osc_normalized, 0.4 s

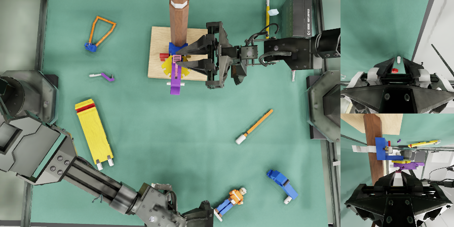R 92 1 163, 3 97 -26, -100 2 -3, 19. L -286 74 18, 2 28 -96, -100 6 0, 26. Camera -154 8 795, 17 3 -98, 1 -100 -3

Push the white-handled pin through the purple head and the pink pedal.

[0.000, 0.000, 0.000, 0.000, 0.000, 0.000, 0.83, -0.005, -0.002, 0.007, -0.002, 0.002, 0.006, 0.44]
